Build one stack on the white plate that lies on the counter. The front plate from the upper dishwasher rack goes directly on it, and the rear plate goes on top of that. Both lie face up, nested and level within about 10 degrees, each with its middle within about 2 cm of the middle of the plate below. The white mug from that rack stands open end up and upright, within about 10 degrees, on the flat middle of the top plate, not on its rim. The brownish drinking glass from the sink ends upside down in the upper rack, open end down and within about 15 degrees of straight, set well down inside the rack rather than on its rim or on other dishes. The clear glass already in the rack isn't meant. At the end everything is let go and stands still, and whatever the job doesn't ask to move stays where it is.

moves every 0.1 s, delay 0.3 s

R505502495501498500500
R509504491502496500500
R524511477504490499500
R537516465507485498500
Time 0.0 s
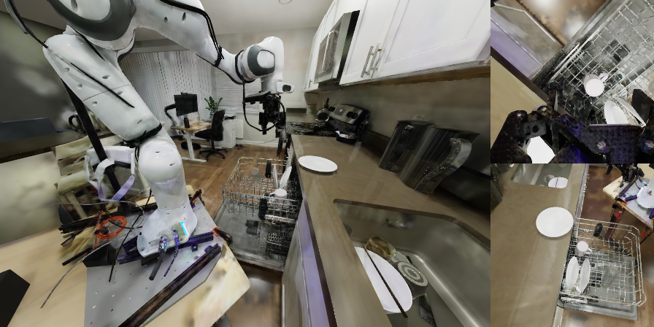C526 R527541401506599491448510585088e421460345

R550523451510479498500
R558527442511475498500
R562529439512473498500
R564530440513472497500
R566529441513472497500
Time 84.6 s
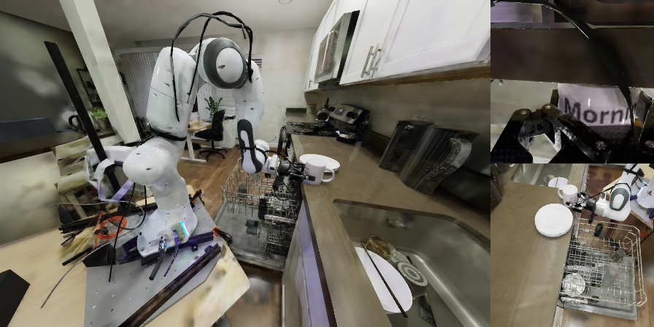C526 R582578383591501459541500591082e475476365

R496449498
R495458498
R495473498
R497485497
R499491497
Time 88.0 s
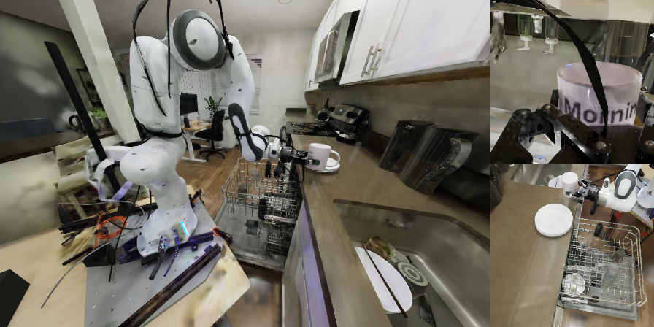C526 R582559383591500458542515590082e462468362

R509482522441498530490
R512485526440498531490
R515489528440498531490
R518493530440499532490
R522498533440499532490
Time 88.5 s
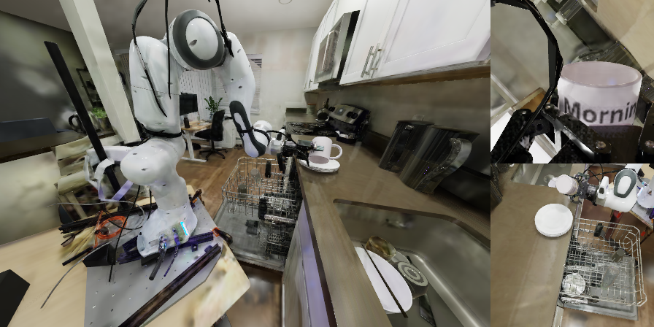C526 R586553388590499457527579555082e462468363

R525503535440499532490
R528506537440498532490
R529508538439498532490
R530508538439498532490
R530513539439499532490
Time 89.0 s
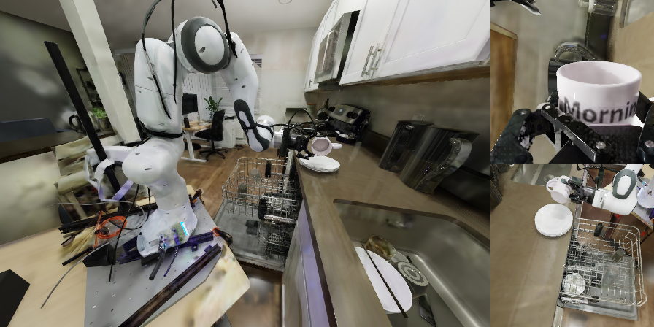C526 R591548398590499457491598480082e465470365

R530517540440499531490
R528524538445499528490e528529528
R526530535451499525490e527531529
R520532527464499518490
R516532521475499512490
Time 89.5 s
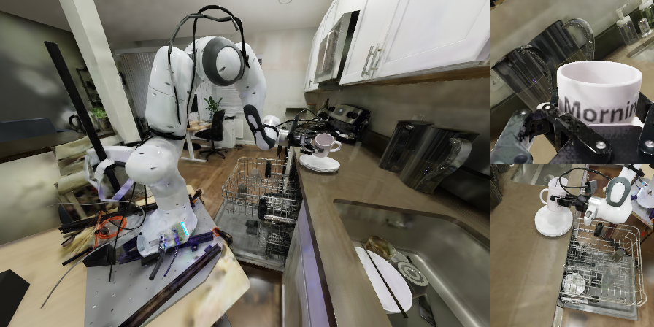C526 R600551410591502458461545419082e473476369

R511527512486499507490
R507521507493500503490
R505513505497499500490
R503506505
R502504506
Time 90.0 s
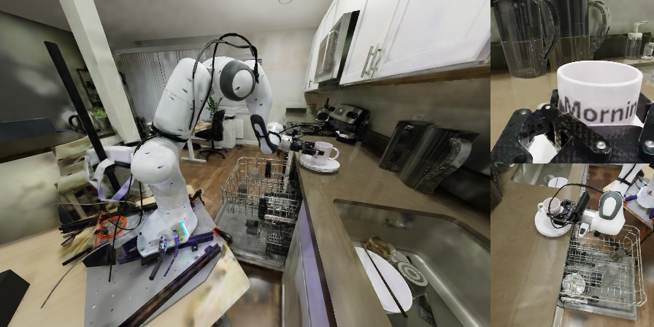C526 R606562417590505457457501410082e481485376

R501503506
R501503506
R501503506
R501503506
R501503506
R501503505
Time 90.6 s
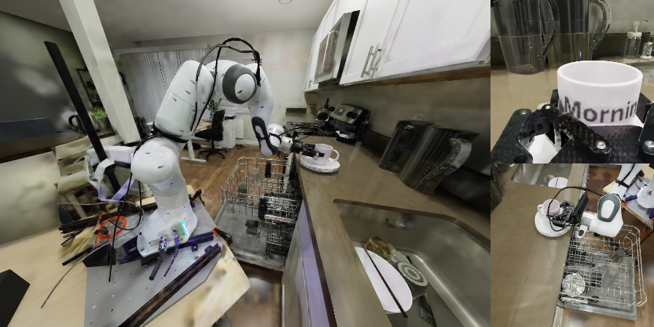C526 R606564417590504456456499410082e483486377

R501503503
R501503501
R500503500
R500503500
R500503500
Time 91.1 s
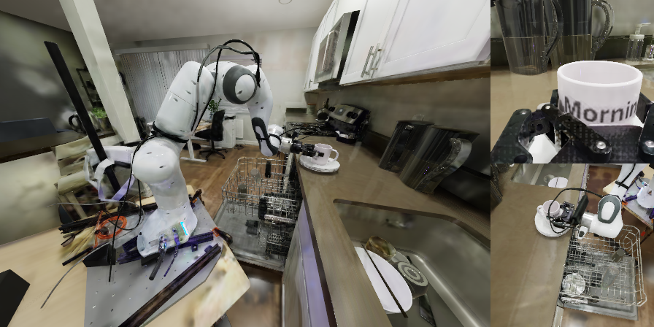C526 R607564419591503458458499409082e483487378

R500503499
R500503500
R500503500
R500503500
R500503500
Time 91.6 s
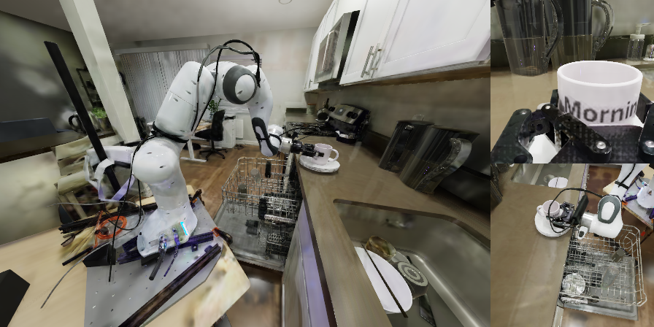C526 R607564419591502458458500409082e483487378

R500503500
R500503500
R500503500
R500503500
R500503500
R500503500500500501514
R500502500500500501506
R500499500500500501506
R500494498
R500480497
R500469497
R499458497
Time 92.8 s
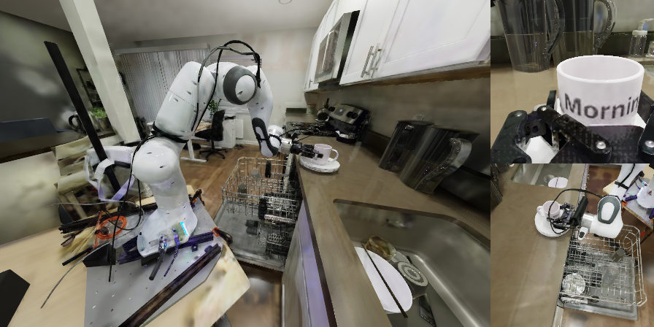C526 R607566419591504459459500409088e483487378

R498449496
R491446498
R485447500498502501500
R472452505497502501500
R461457509497502501500
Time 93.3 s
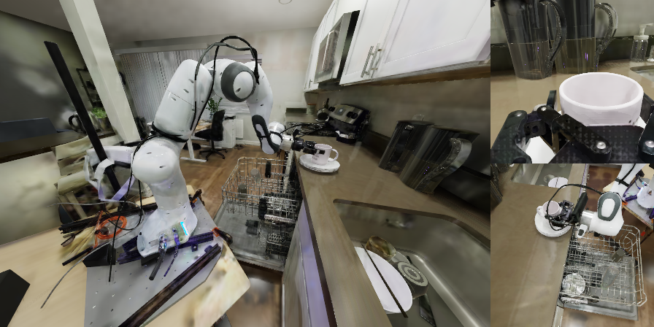C526 R608559420591503459459502409088e481485377

R453464510497502502500
R449467509496502501500
R456471504495503500500
R463474499495503499500
R474480493495504499500
